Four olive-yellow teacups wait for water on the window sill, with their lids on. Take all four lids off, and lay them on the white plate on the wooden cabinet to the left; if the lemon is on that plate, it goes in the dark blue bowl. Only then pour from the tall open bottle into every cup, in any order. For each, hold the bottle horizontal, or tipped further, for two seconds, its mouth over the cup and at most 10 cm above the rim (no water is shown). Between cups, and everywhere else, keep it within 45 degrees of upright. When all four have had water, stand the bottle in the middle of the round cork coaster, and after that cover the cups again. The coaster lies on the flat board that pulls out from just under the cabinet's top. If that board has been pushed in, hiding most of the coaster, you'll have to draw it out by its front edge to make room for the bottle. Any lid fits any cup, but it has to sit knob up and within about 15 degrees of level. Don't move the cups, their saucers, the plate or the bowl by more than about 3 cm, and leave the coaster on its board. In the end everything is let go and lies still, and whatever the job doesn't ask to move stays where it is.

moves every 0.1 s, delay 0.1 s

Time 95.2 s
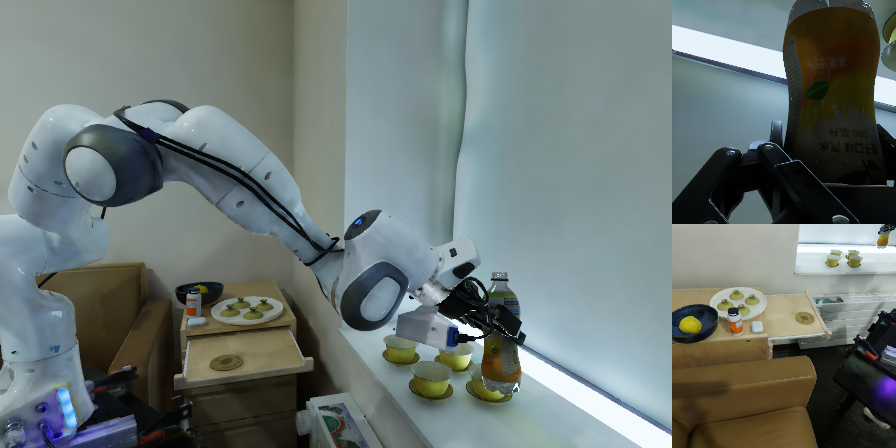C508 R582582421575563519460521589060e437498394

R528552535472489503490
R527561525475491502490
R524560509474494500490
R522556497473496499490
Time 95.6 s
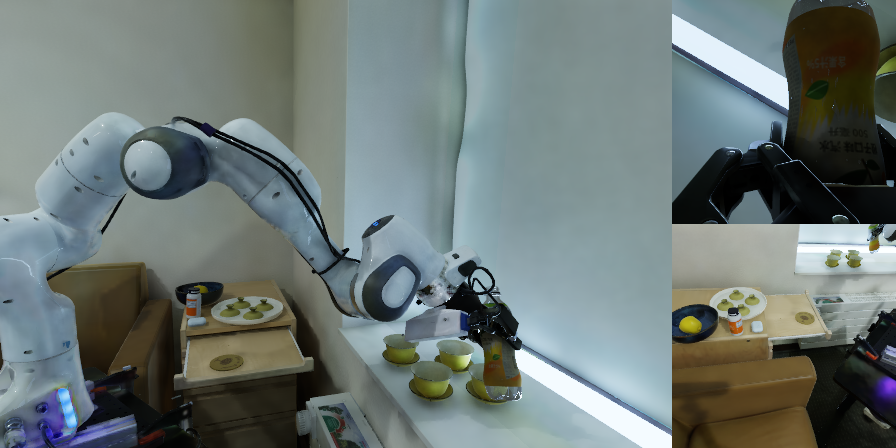C508 R586595431570571509449541576060e444501412

R519544489468498498490
R518531488465498497490
R516519492462498497490
R515512496461498497490
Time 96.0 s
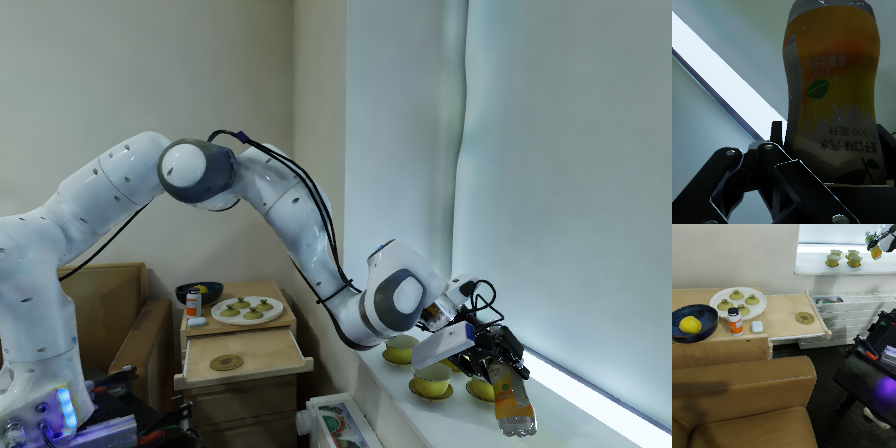C508 R587606423570571487448562558060e447509429

R513505500461498497490
R512500502460497497490
R511495504460497497490
R510491506459497498490
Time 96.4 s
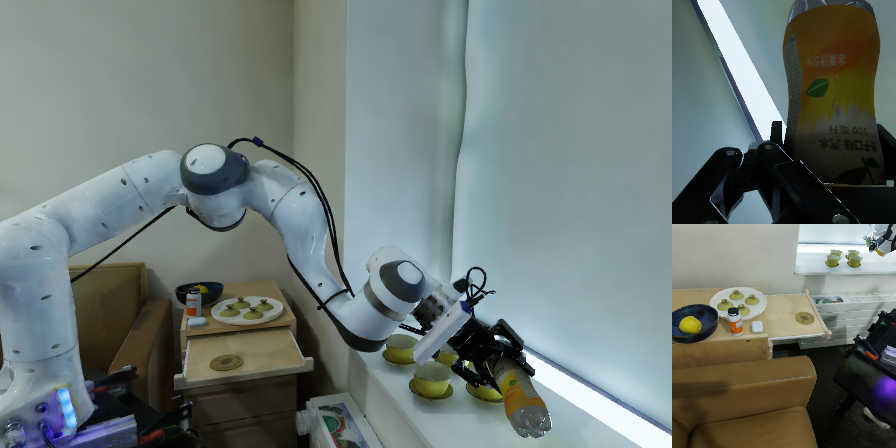C508 R588604418570560462448580530060e445515447

R510490510462498498490
R509489514465497498490
R509494516472497498490e492535527
R508498516479497498490e494532520
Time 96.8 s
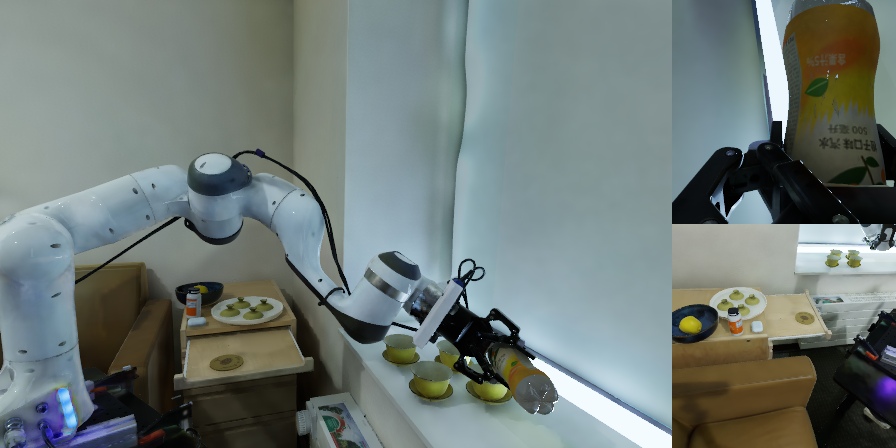C508 R589598417571543444448586501060e442521458

R507505515486497498490
R507509514491497499490
R506512513494498499490
R506512514496498500490
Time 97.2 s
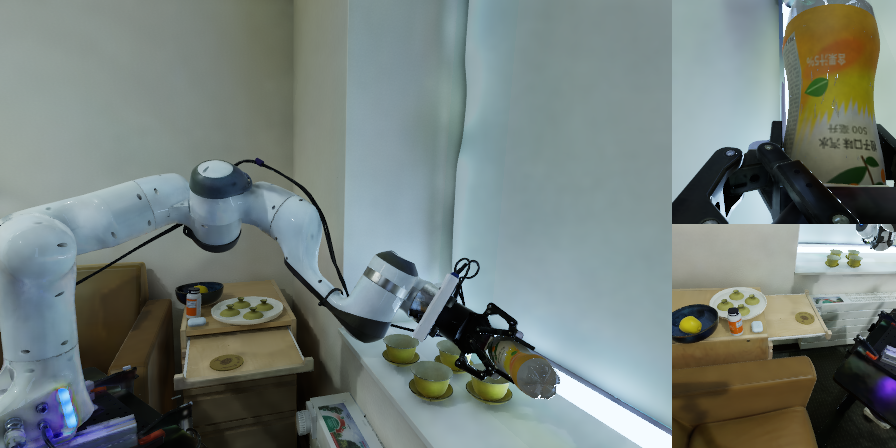C508 R590595417572535440450586490060e440525462

R505513515497498500490
R505513516497498500490
R504512514497499500490
R503510510
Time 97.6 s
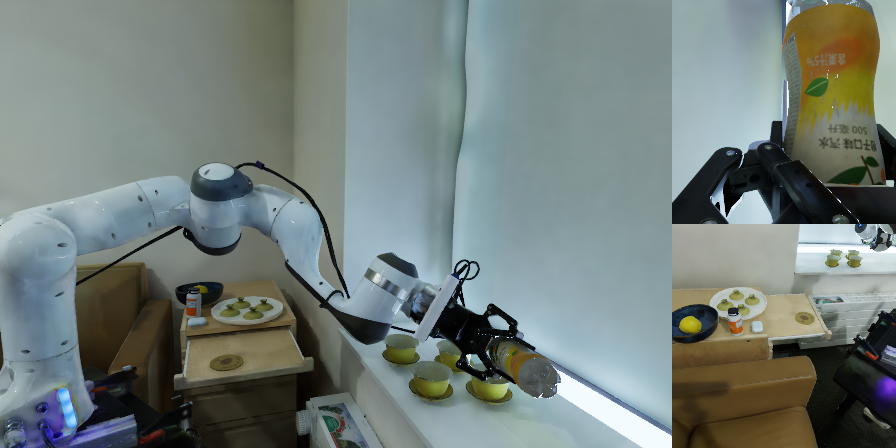C508 R591596419572534440450586487060e441526462

R501506506
R501502501
R500499498
R500498497
